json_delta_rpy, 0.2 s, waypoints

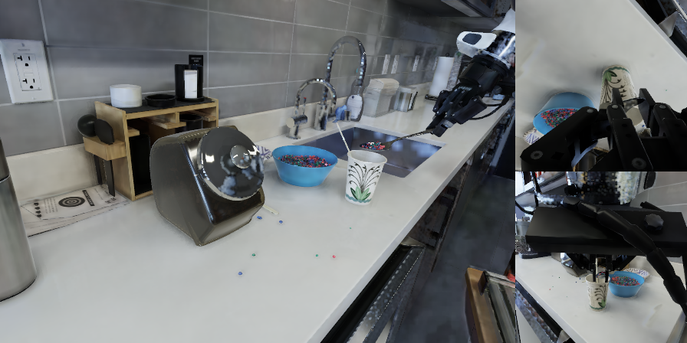R 250 -317 183, 42 22 -88, -45 89 1, 22. Camera 327 482 342, 38 -84 -39, -90 -43 7

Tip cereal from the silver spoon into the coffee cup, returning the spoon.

{"arm": {"position": {"x": -13.0, "y": 9.5, "z": 9.1}, "rotation": {"roll": 0.2, "pitch": -1.7, "yaw": -1.0}, "grip": 0.00}}
